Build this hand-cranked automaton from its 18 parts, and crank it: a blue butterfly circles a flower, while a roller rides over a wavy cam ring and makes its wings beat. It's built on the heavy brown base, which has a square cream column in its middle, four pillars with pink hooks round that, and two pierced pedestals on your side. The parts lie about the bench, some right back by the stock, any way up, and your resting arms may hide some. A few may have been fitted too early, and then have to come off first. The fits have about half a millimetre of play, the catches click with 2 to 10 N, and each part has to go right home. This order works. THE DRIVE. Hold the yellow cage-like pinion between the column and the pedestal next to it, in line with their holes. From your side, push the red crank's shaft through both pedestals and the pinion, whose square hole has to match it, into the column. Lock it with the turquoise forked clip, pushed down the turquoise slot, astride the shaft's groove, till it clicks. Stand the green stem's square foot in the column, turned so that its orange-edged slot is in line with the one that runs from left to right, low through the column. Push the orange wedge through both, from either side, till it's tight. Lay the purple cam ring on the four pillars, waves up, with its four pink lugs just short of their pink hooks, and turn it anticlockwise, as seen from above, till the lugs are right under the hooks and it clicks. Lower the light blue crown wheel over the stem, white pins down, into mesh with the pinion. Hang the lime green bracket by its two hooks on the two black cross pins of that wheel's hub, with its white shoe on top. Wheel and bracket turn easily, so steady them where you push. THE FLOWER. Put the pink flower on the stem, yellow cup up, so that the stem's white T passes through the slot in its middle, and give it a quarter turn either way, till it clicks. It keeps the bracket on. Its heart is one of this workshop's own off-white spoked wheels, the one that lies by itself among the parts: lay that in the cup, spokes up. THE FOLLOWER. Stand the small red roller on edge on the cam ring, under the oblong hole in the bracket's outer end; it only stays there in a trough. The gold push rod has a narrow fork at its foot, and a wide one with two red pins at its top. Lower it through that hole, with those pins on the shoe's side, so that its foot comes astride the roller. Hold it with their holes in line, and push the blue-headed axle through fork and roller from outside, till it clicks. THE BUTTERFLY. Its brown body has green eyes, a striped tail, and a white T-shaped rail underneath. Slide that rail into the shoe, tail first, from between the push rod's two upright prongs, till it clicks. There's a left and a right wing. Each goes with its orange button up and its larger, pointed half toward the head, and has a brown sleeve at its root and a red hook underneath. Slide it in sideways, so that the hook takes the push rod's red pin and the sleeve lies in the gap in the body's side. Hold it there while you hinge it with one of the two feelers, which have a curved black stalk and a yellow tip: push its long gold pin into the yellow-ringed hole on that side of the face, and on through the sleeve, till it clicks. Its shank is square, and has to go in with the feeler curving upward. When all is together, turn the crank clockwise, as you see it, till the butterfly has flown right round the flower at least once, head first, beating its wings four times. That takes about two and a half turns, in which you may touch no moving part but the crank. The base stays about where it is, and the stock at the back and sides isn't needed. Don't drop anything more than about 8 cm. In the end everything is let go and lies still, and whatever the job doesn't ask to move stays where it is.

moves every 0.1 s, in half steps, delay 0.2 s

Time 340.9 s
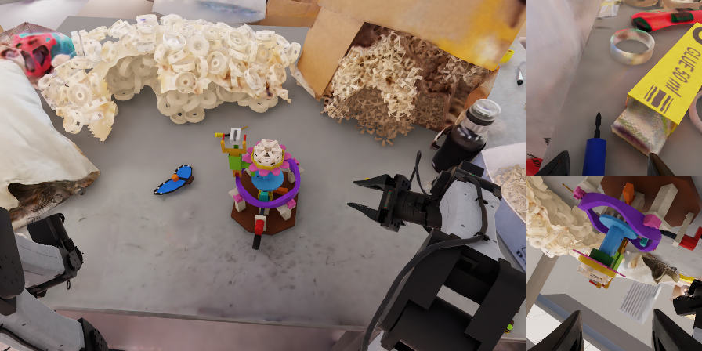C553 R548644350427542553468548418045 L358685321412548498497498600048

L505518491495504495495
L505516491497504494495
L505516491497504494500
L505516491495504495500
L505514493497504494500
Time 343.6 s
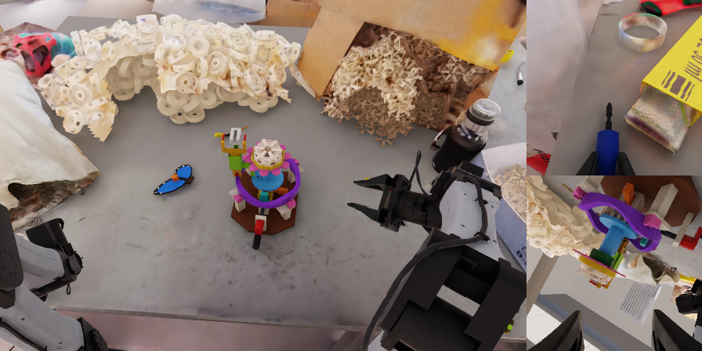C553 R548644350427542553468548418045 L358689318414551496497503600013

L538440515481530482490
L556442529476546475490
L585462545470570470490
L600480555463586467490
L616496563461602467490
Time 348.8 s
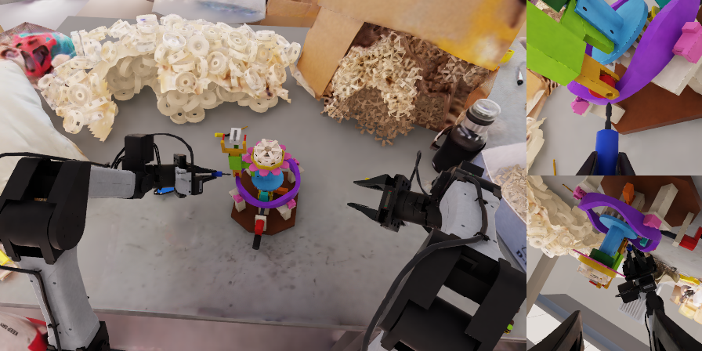C553 R548644350427542553468548418045 L471669383589533530496572431013

L510500503
L506498503
L505498503
L505498503
L505498503
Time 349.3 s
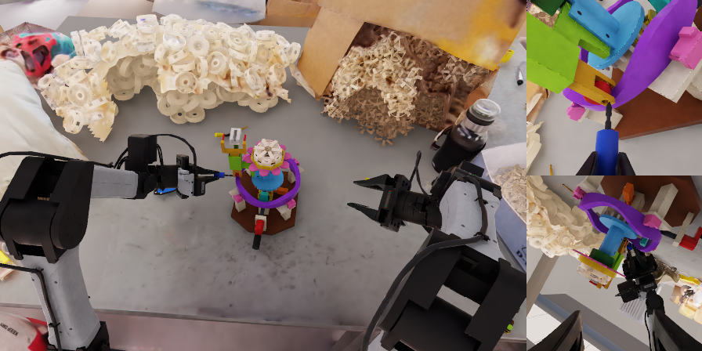C553 R548644350427542554468548418045 L472669383590533529495572431013

L505498503
L505498503
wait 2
L496500503
L496500503
hold
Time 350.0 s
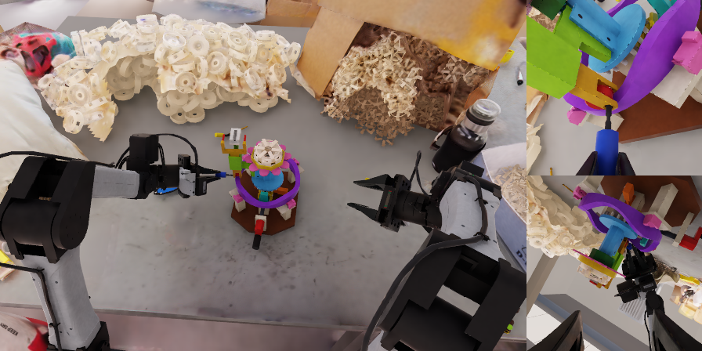C553 R548644350427542553468548418045 L473669383590533528495572431013

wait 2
L498498502
L499496504
L499494506502500500490
L499494508
L501496506502500500490
L501496506
L500496502
L500496502
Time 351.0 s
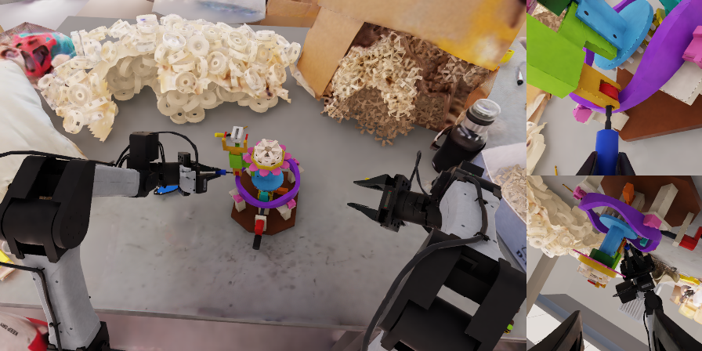C553 R548644350427542553468548418045 L473668384590533529495573432013

hold
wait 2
L503502492498508500490
L502504486496514501490
L502504486496518503490
L502502486496520501490
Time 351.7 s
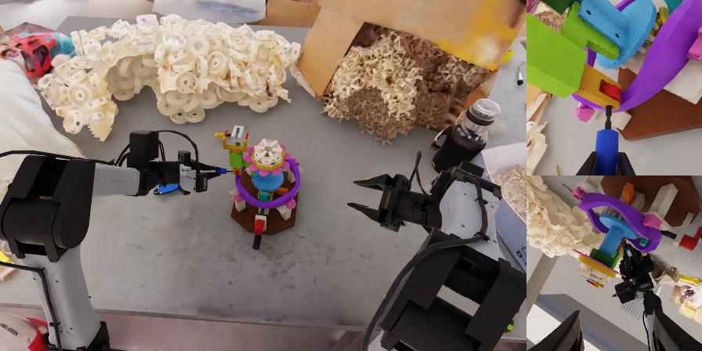C553 R548644350427542553468548418045 L473668385590533530495573432013

L501498494500516500490
L500494500502512500490
L499494496502508498490
L499496492500508498490
L499498490497506496490
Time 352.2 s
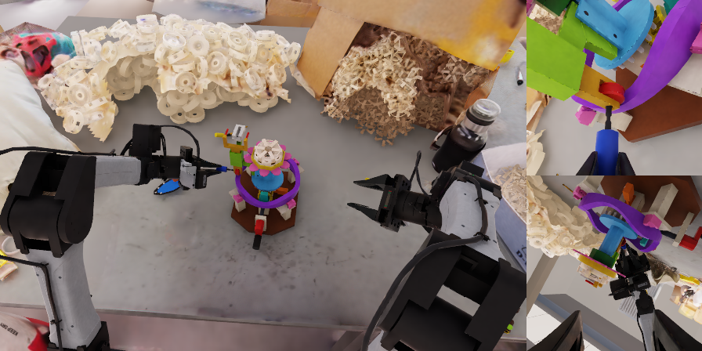C553 R548644350427542553468548418045 L474667387590535524489574433013

L499498490497506496490
L499498490499506496490
L499498490499506496490
L499498492
L501498494
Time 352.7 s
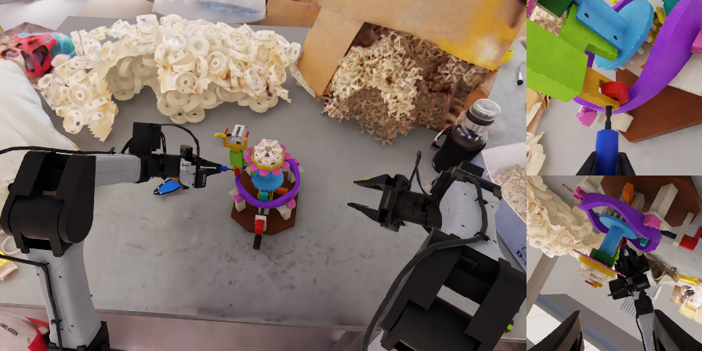C553 R548644350427542553468548418045 L473667387591535523488574434013

hold
hold
hold
hold
hold
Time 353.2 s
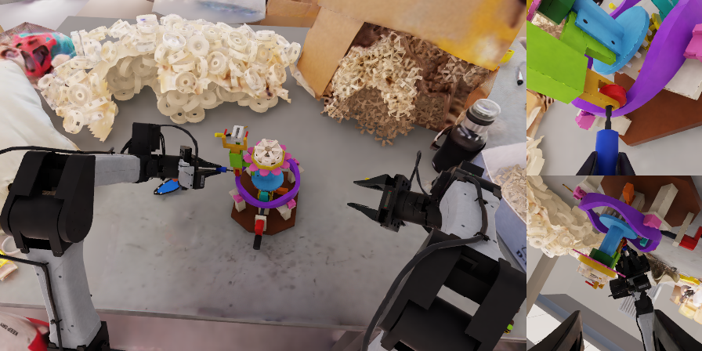C553 R548644350427542553468548418045 L473667386592534521488574434013

L500502500
L500504500
L502506500
L506506499
L508504499498502500490
L512504498
L510504501
L508504499
L508504499
L506502499
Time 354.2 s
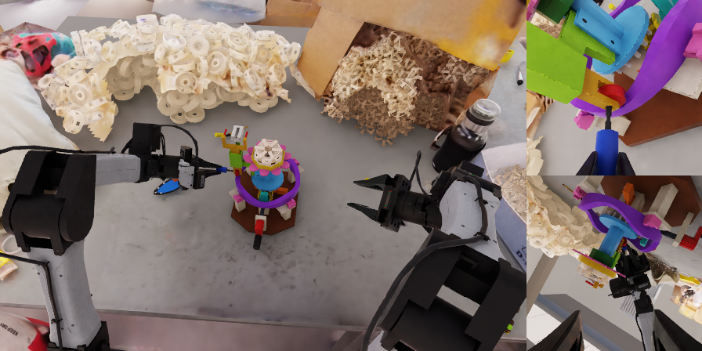C553 R548644350427542553468548418045 L474668386592534520487574433013

L506502499
L508502499
L506502499
L506502501
hold
L499500504
L497500505
L497500505
L497500505
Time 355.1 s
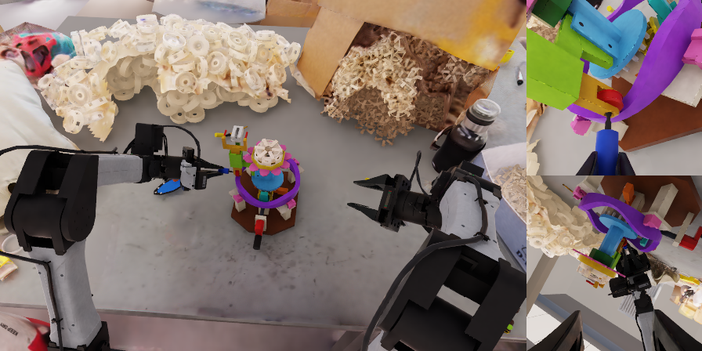C553 R548644350427542553468548418045 L475668385592534519487573433013

L496500503
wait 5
L508498497498500498490
L515496494495500497490
L518498496494498499490
L520500495494498501490
L525500489492500499490
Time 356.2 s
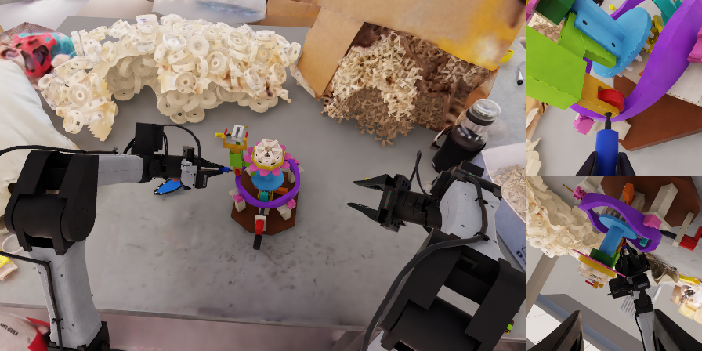C553 R548644350427542554468548418045 L475667386592534520488573432013

L530498482492502497490
L537496475492506497490
L544494466491512495490
L547492457493516493490
L546490453493520491490
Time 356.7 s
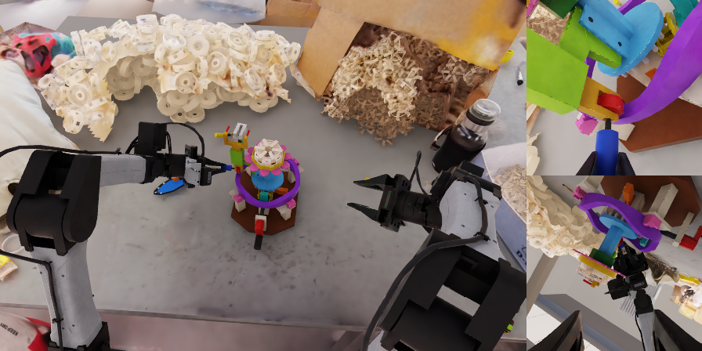C553 R548644350427542554468548418045 L476667387591535523490571430013

L546490455495520491490
L546490455495520493490
L532496469495512497490
L516502484496504501490
L512504482
L508506483
L510506483
L510506483
L510506483
L510506483
L510506483
L510504483
L510504483
L510506483494504501490
L500496484498506500490
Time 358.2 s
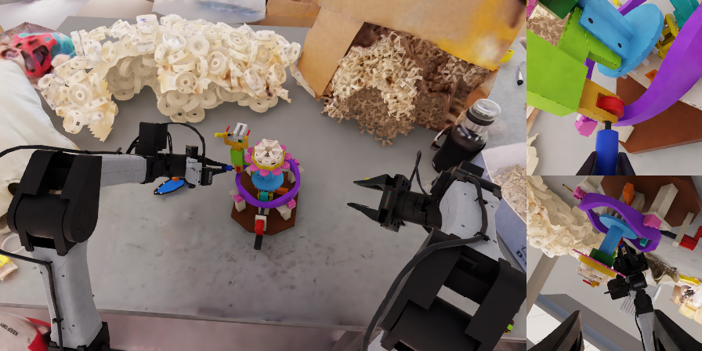C553 R548644350427542554468548418045 L477668387591535523490571430013

L490486487500508498490
L492486487500502498490
L494486489500492498490
L498488488500492498490
L500492486498492500490
L503492494498496500490
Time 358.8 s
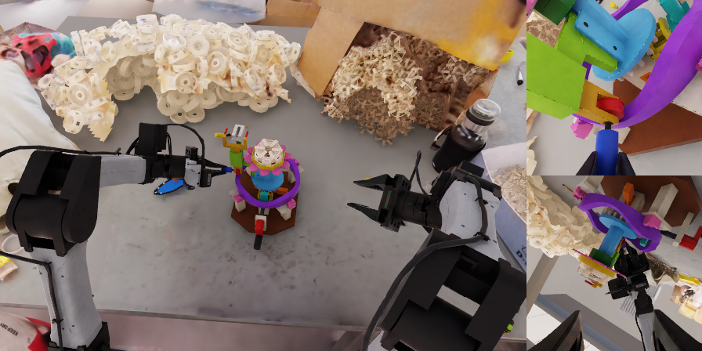C553 R548644350427542554468548418045 L477668385591535521489571430013

L507494493498500502490
L507498495
L510500499
L508500499
L508500499
L506500499
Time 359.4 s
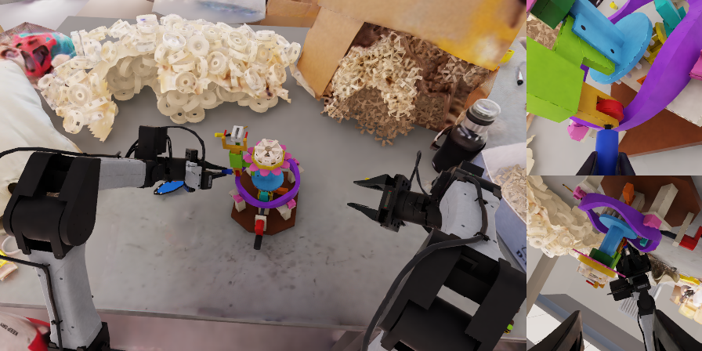C553 R548644350427542554468548418045 L477668385591535522490570429013

L504500499
L504500499
hold
hold
L513488494497506494490
L523478489498510488490
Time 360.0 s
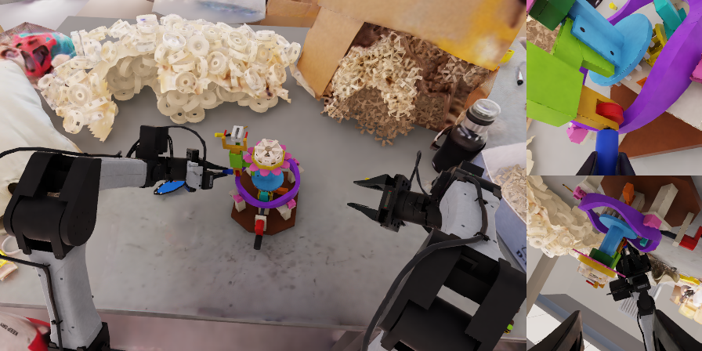C553 R548644350427542554468548418045 L478668384591536522490570429013

L530478480498514486490
L536480471498518486490
L535482473500518488490
L533484475500516488490
L517488492501508492490
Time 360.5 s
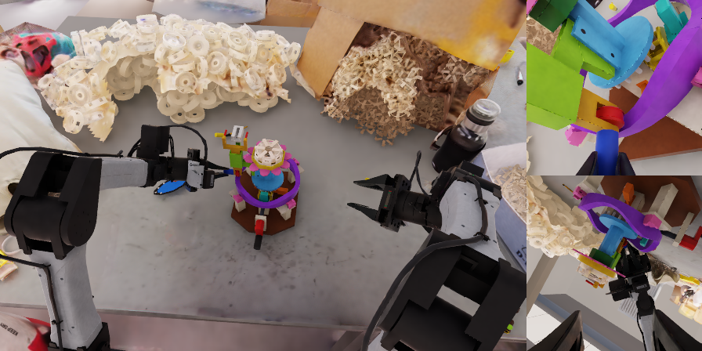C553 R548644350427542554468548418045 L478668384591536521490569428013

L501494508504500497490
L499498506
L497502505502500498490
L499502504
L498502502
hold
hold
hold
L499500504
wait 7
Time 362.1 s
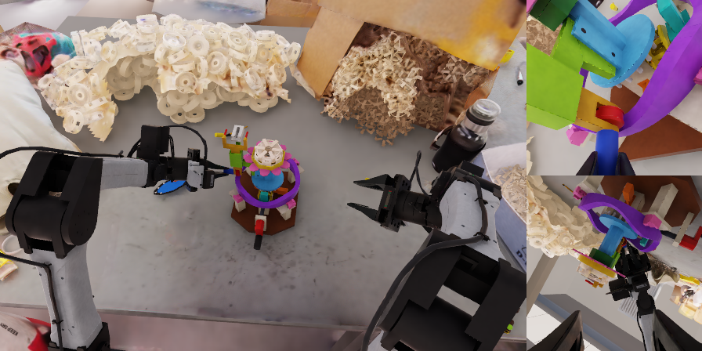C553 R548644350427542554468548418045 L478668385591535522490569429013

hold
R500500500500500500509 L498500500500500500526
R500500500500500500509 L498500500500500500526
R500500500500500500505 L498500500500500500520
hold
hold
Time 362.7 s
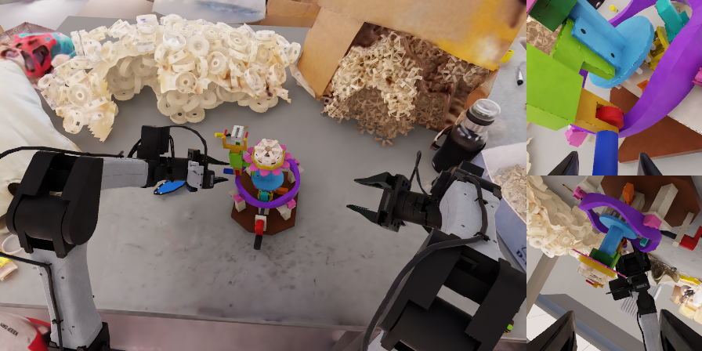C553 R548644350427542554468548418053 L478668385591535521490569428037

hold
R519512491510498483500
R536524483519496463500
R569540456534496437500 L491498493500502502500
R594550435543494415500 L486496484498504500500
R618552415547492399500 L471490478
R631554409545490387500 L456480474498506498500
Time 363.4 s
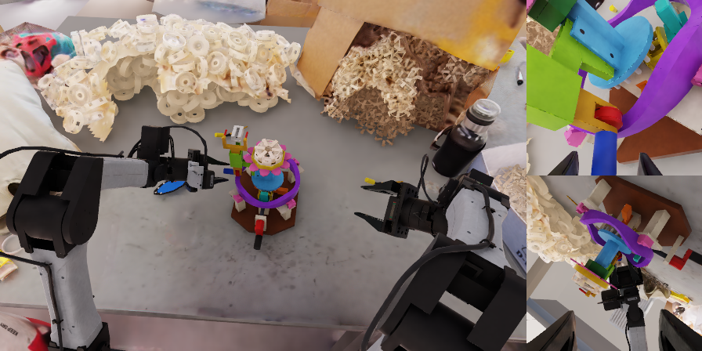C553 R554648346434548557475558423053 L478668384591535520490569428037

R636558405534486380500 L443470484502500500500
R638560402526486377500 L440460492506496501500
R642556404513484377500 L463458495508498501500
R646554401503484376500 L483464492508500501500
R650550401489484376500 L495474491506502499500
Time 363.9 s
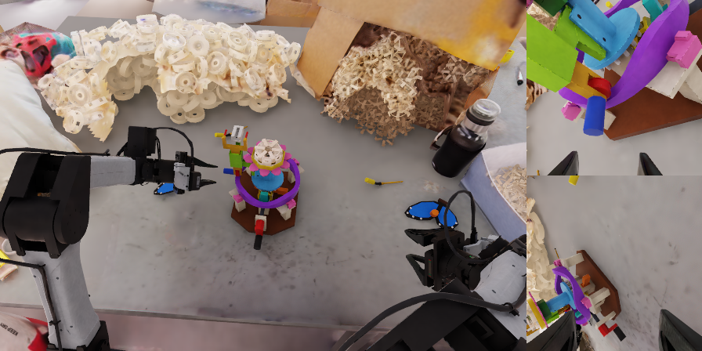C553 R578658326470565570517576437053 L470668383591536521490567426037

R652546398479484378500 L499476492506502499500
R653544396468486383500 L499474492506502499500
R655540392460488388500 L499476492506502499500
R643538398456490403500 L499478494
R630536403454494415500 L499488494
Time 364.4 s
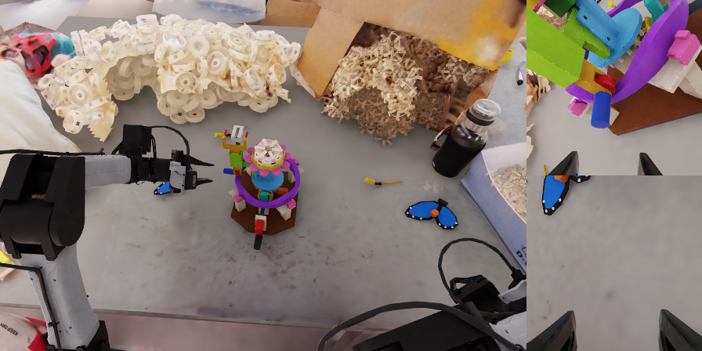C553 R603669305514575564561544435053 L469666383591536521490568427037

R590536433464494444500 L497500494
R555532456475496467500 L497506496
R531518478485496480500 L498506498
R520510487492498487500
R515508492495500491500
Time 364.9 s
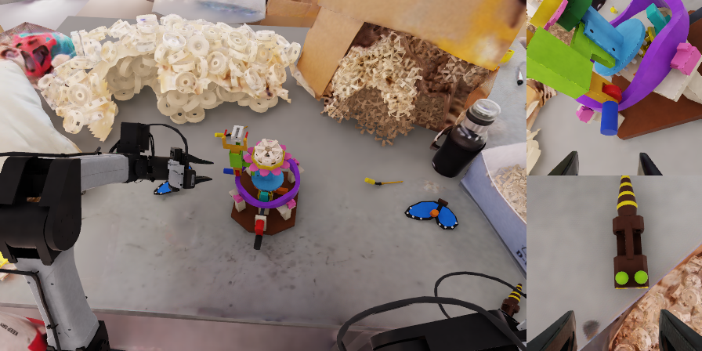C553 R619675291540577550573506432053 L469664382591535521490570429037

R513508492497502494500
R511508492
R509508493
R507508495
R506504497
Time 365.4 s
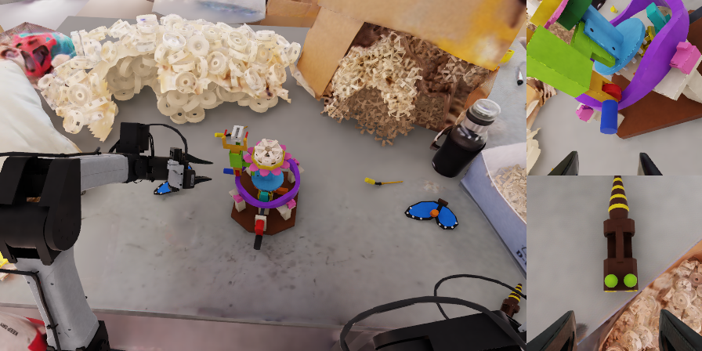C553 R621676290542576549574503432053 L468664382591535521490569429037

hold
hold
hold
hold
hold
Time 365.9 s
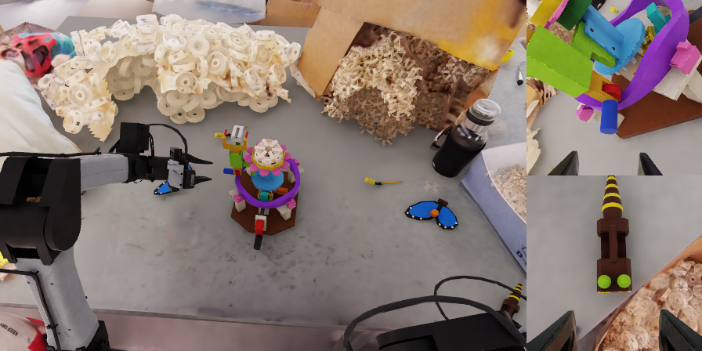C553 R622676290544576548573501432053 L468664382591535521490569429037

R509508509502500498500
R521516517501502496500
R523524523
R521524523
R517518524
R517512520
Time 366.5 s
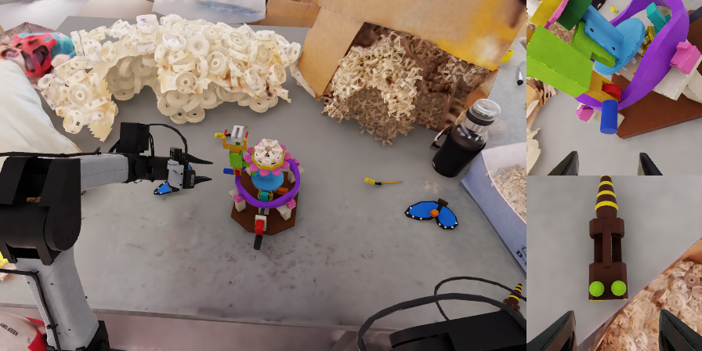C553 R624679290544576548573500432053 L468664382591535521490569429037

R512508516
R508508515
R504510514502500500500
R502514514502498502500
R500516514501498504500
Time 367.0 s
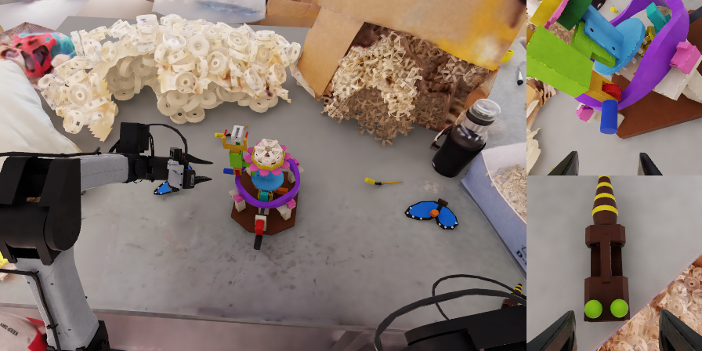C553 R626683293545575547573499431053 L468664382591535521490569429037

R500510512
R502502512
R503496510
R503494510
R503494510
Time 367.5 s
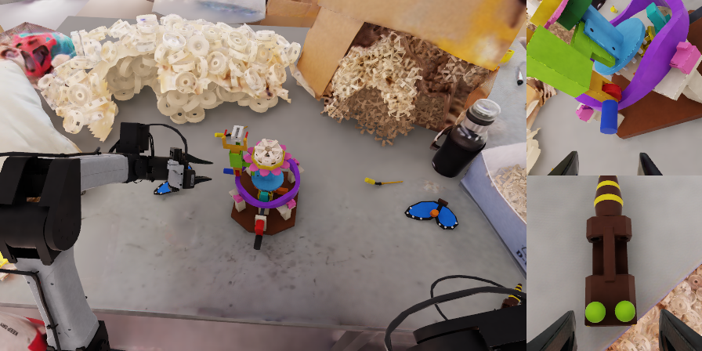C553 R626686293543577547573501432053 L468664382591535521490569429037

R503494510
R503494508
R505494505
R505494503
R506494503
R506496501
R506496501
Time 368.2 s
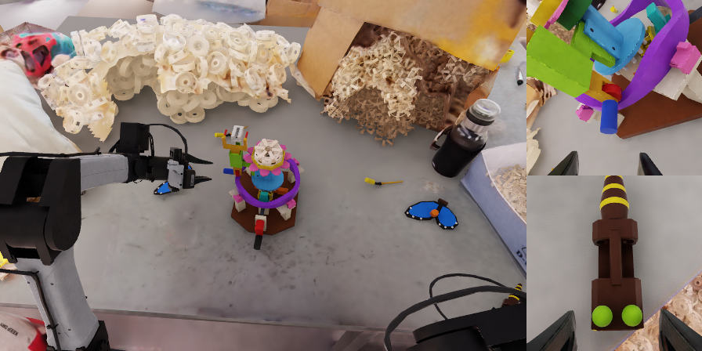C553 R625686294543577548574501432053 L468664382591535521490569429037

hold
hold
hold
R500500500500500500491
R500500500500500500491
R500500500500500500482
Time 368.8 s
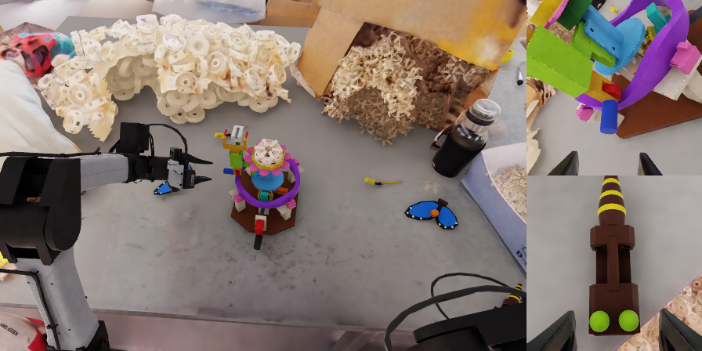C553 R626685295544576548573501432052 L468664382591535521490569429037

R500500500500500500482
R500500500500500500482
R500500500500500500482
R500500500500500500491
R500500500500500500491
